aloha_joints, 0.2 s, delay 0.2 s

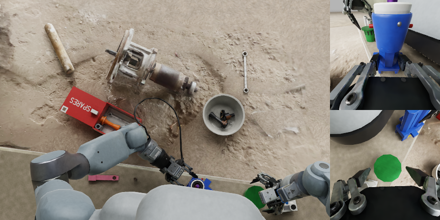R joints -66 22 -21 96 -19 17 -47, 124 -279 176, -23 39 -89, 86 50 0, 101. L joints 47 -66 40 -55 -9 -39 57, 129 -64 159, -45 -82 -35, -88 48 0, 44. Camera 100 44 1551, 21 3 -98, 14 -99 0
[0.812, -1.150, 0.693, -0.963, -0.152, -0.675, 0.996, 0.43, -1.154, 0.391, -0.360, 1.668, -0.338, 0.301, -0.815, 0.99]

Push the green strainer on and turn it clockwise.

[0.812, -1.150, 0.693, -0.963, -0.152, -0.675, 0.996, 0.00, -1.154, 0.412, -0.368, 1.648, -0.354, 0.300, -0.808, 0.60]
